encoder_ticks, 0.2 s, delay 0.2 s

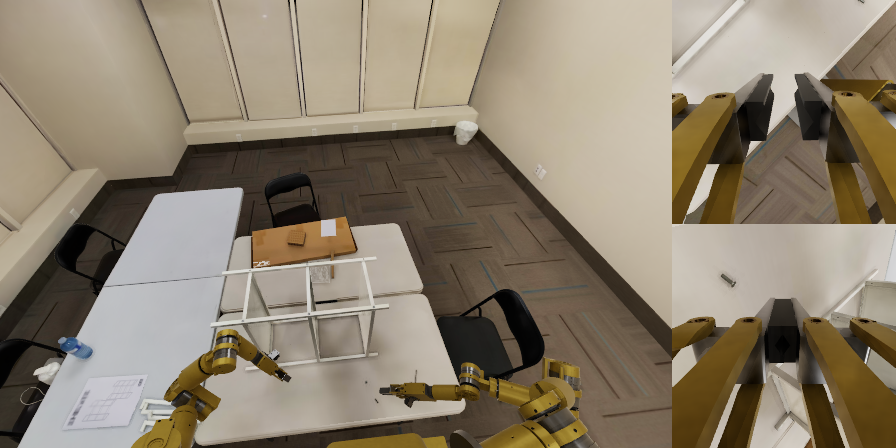R joints -89 40 45 -113 42 32 -105, 277 -152 127, 25 67 -70, 19 68 71, 0. L joints 40 65 -49 -116 -69 111 -42, 323 245 300, -4 -32 -95, -65 -71 26, 17. Camera -43 52 1480, 70 -5 -71, -9 -100 -2
1033,2502,2559,764,2527,2414,853,0,2503,2786,1488,733,1266,3312,1571,17

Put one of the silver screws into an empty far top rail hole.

1056,2593,2559,716,2361,2602,820,18,2502,2782,1485,736,1262,3312,1578,17
